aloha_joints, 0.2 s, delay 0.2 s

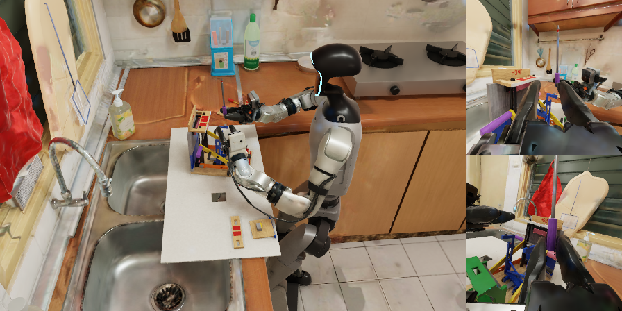R joints -26 -57 44 -6 45 -29 -3, 352 -81 159, 75 59 31, 57 -80 16, 14. L joints -20 27 -9 -7 -48 6 -40, 330 38 186, 46 -83 32, -88 -46 6, 27. Camera 143 1033 919, 12 -76 -64, -99 -16 0
[-0.348, 0.474, -0.154, -0.118, -0.838, 0.104, -0.707, 0.37, -0.448, -1.001, 0.770, -0.110, 0.784, -0.503, -0.055, 0.19]

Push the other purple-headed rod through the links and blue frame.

[-0.284, 0.516, -0.138, -0.105, -0.798, 0.075, -0.720, 0.37, -0.440, -1.057, 0.772, -0.074, 0.764, -0.510, 0.002, 0.00]
